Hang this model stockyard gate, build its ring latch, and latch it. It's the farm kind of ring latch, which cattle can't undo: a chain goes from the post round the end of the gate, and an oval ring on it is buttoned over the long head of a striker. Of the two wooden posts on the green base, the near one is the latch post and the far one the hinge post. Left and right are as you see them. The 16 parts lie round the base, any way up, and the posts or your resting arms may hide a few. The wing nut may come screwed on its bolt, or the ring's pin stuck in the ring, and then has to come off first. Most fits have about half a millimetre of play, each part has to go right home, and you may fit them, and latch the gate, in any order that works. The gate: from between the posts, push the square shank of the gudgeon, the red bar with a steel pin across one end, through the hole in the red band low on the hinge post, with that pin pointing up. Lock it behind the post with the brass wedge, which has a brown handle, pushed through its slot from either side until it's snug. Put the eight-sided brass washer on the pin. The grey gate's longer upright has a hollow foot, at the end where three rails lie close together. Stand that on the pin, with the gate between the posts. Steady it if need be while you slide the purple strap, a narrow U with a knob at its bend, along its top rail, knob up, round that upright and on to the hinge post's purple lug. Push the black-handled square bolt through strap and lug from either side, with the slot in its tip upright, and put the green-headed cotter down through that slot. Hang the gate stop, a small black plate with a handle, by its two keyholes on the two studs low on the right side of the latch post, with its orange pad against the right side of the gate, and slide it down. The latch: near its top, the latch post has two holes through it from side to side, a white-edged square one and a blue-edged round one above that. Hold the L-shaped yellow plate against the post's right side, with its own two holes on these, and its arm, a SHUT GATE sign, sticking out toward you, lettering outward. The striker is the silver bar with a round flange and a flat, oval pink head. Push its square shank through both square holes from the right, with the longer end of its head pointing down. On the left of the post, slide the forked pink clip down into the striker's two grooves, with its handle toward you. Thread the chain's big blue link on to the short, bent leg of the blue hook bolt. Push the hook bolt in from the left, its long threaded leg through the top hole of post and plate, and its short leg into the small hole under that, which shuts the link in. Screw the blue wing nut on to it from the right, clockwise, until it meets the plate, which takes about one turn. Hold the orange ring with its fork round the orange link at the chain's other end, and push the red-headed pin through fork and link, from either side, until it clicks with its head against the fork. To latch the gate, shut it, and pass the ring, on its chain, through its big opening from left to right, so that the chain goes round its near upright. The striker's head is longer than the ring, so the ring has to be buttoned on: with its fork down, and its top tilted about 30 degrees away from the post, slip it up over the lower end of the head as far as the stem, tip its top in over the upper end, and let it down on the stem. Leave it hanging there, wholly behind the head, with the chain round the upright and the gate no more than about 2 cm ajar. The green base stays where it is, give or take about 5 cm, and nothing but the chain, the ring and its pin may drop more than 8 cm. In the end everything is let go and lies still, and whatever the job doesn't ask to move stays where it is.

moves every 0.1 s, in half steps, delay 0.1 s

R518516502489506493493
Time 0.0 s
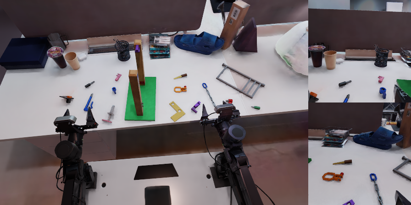C558 R562674360482501598598500518088 L419667345491490599600498509088

R534532504479510486493
R560556502462518482483
R575570498450520483486
R585580493441522490479
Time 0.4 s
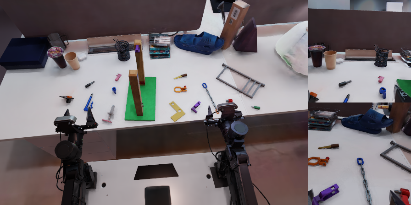C558 R571682361493520598599494509073 L419667345491490599600498509088

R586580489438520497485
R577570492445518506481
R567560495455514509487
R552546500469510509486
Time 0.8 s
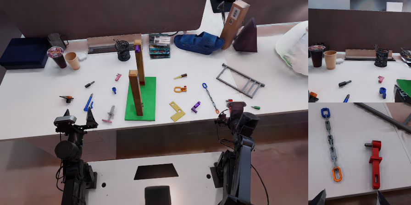C558 R588699359506557582600496495048 L419667345491490599600498509088

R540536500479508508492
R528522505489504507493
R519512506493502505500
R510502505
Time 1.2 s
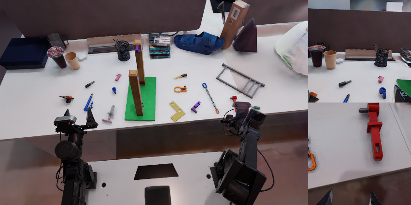C558 R596707358507569572599501489036 L419667345491490599600498509088

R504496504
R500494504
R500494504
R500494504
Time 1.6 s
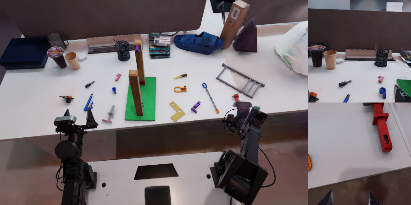C558 R597708358507570571599501489035 L419667345491490599600498509088

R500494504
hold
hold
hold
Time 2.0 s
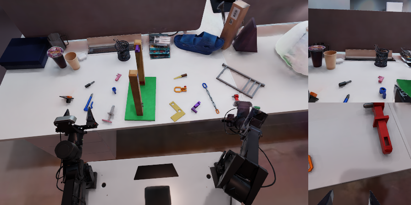C558 R596707359506570571599501490035 L419667345491490599600498509088

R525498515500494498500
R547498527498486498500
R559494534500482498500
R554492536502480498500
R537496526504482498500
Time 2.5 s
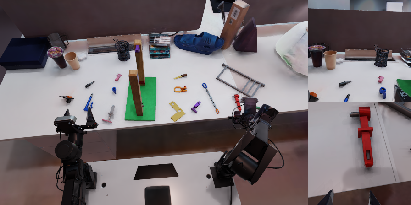C558 R606707364502570571600501496035 L419667345491490599600498509088

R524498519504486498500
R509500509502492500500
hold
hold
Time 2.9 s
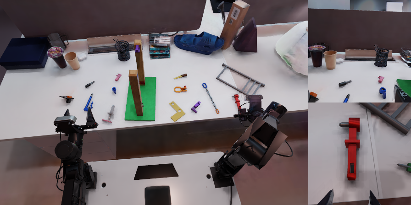C558 R610706367498569572600501503035 L419667345491490599600498509088

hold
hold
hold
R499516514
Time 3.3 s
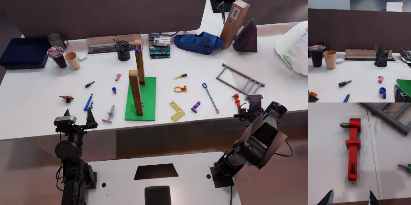C558 R610706367497569572600501503035 L419667345491490599600498509088

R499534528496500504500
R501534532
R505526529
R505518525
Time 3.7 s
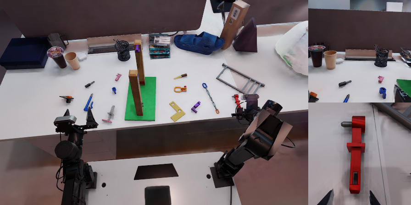C558 R609712371494570571600503505035 L419667345491490599600498509088

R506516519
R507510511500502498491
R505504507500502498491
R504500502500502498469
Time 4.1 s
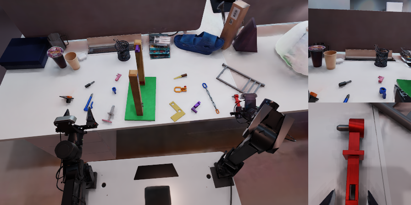C558 R609714374494570571600503505029 L419667345491490599600498509088

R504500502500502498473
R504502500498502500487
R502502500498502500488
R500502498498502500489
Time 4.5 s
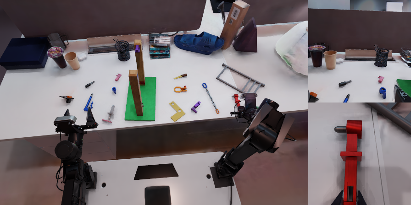C558 R610714375495570571600502505012 L419667345491490599600498509088

R500502498498502500489
R501488492
R501474486
R501466486
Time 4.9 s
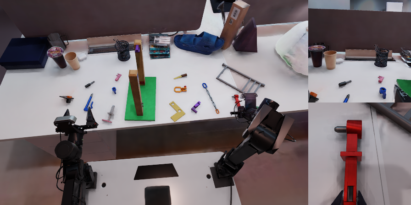C558 R610713374496571570600503503012 L419667345491490599600498509088

R499466490
R497474492
R496478496
R496484500
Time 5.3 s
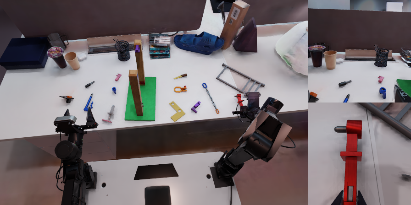C558 R610709371497572570600502502012 L419667345491490599600498509088

R496488504
R496492504
R497492506506496501490
R497492506506496501490
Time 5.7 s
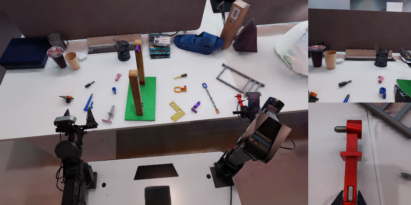C558 R610708371497572570600503502012 L419667345491490599600498509088

R498492504
R500496502
hold
hold
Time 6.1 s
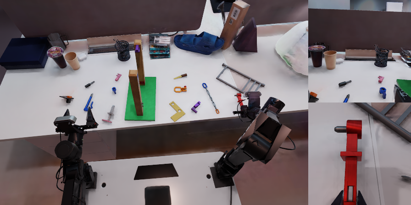C558 R610707371496570571600503504012 L419667345491490599600498509088

hold
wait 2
R502488484 L524502503495508491491
R505476468498498500490 L546504505490518485491
R486468476496492500490 L568504501484526478482
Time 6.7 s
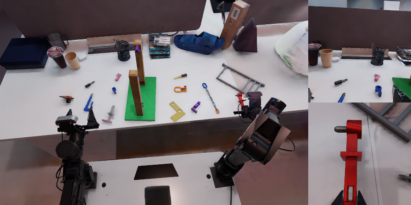C558 R611705370496570571600502504012 L423667346495492600600496505082

R465470490492484499490 L581506499479530474486
R424470512488472497490 L593508492473534475479
R397468527487462493490 L598506488468534476485
R380470531485458488490 L606504485464536480480
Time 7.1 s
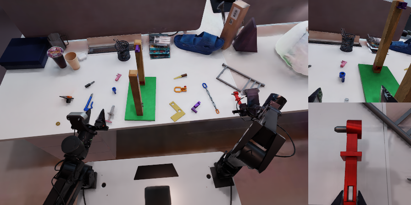C558 R601699370488572568598500518012 L441668344519506598597481483057

R378472527483460486490 L612502486462538482486
R376472517486460484490 L604502489465534484483
R374472509488462483490 L593502494469528487489
R374472497492464483490 L575502498477522489489
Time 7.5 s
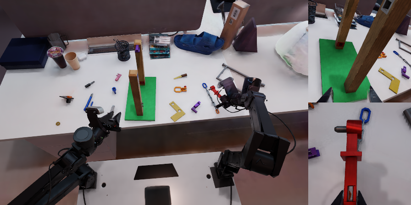C558 R575692375475578557588494547012 L463669340543526586588466466033

R375468489494464481490 L558500500483516492494
R380466477498464482490 L540496502489510493495
R381464469500466482490 L532492501493508493500
R386464458502468482490 L518490502498504496500
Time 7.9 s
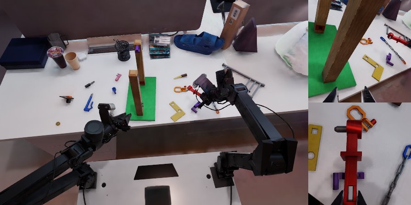C558 R549686373468582548570486570012 L473671339553535577583458462024

R388460452504466482490 L508488501
R396460443506468483490 L502486502
R400460437510468485490 L500488504
R405460429511470487490 L500488504
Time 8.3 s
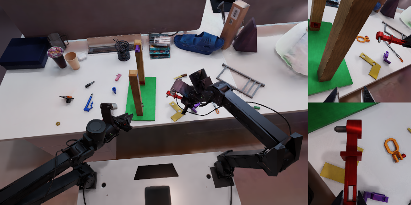C558 R525678362463583542547478585012 L474671339554536576582458462024

R407458426513470487490 L502488502
R417462433513474489490 L502490502
R424466444513478493490 L500494502
R437480471511488495490
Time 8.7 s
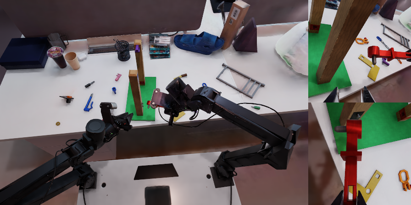C558 R505670347457582539524469592012 L475670339555535576582457461024

R445490490506496497490
R463498508504504496490
R472498513504504498490
R489496513506504499490
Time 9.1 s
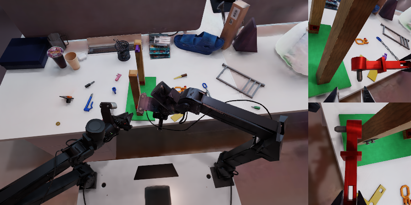C558 R495669344457582537518467593012 L475670339555534576582457461024

R497496510506504499490
R503494506504504498490
R503494506504504500490
R503496506504504500490
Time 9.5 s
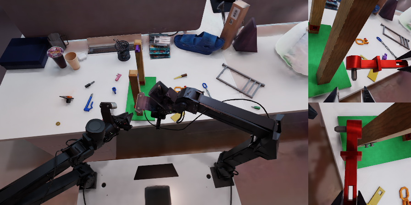C558 R494669344457582538518466592012 L475670339554534577582457461024

R503496506
R504498504
R504498502
hold
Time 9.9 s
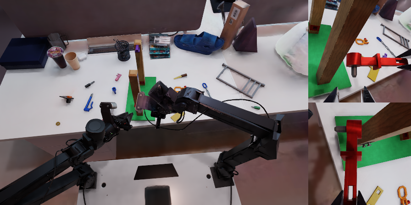C558 R494668345457581540519465592012 L475670339554534577582457461024

hold
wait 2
L511508511
L522514524
L521514526
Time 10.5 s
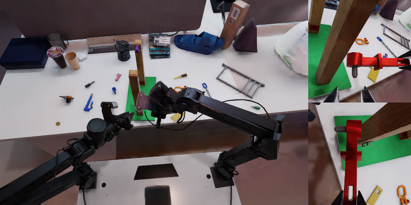C558 R494668345457581540520465592012 L476671341554535576582457462024

L518510522
L516508518
L515508514
L513506513
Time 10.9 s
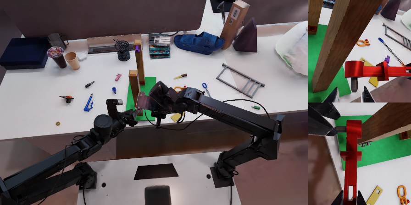C558 R494668345457581540520465592012 L479673345554535577582457462024

L513504513
L509502509
L506498505
L504498500500502498477
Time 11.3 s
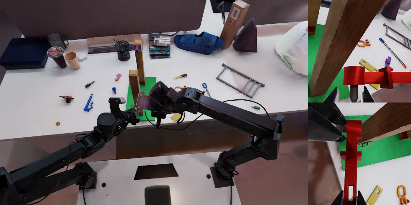C558 R494668345457581540520465591012 L481674347554535577582457462024

L502498498500500498477
L500500500498500500490
L496502502498498500494
L498502500498498500494
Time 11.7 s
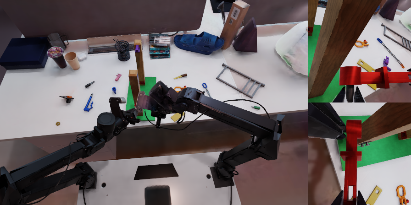C558 R494668346457581541520465591012 L481674347555535576581457461008

L498502500498498500494
hold
hold
hold
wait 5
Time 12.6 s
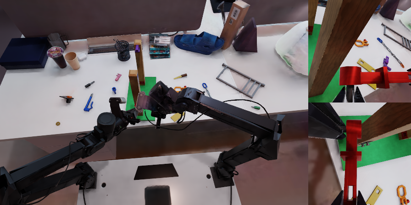C558 R494668345457581540520465591012 L481674347555535576581457461008

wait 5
R500500500500500500514
R500500500500500498511
R500500498500500498508
R500500500 L513496495504508500494
R505492494 L513496495502508500494
